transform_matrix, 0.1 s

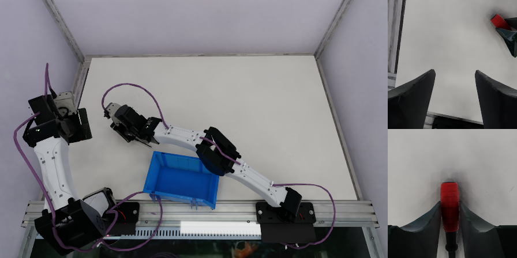R 318 303 19, 39 71 -59, 87 -49 -1, 22. L 231 395 172, 60 13 -79, 21 -98 0, 49. Camera -177 -11 942, 48 2 -88, 1 -100 -2
right matrix: 0.293 0.872 0.391 0.318 0.514 -0.489 0.705 0.303 0.806 -0.005 -0.591 0.019; gripper: 0.022
left matrix: 0.775 0.212 0.595 0.231 0.166 -0.977 0.132 0.395 0.610 -0.004 -0.793 0.172; gripper: 0.049

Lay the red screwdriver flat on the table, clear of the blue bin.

right matrix: 0.297 0.868 0.397 0.319 0.517 -0.496 0.698 0.301 0.803 -0.002 -0.596 0.019; gripper: 0.048
left matrix: 0.776 0.211 0.595 0.231 0.166 -0.977 0.131 0.395 0.609 -0.003 -0.793 0.172; gripper: 0.048
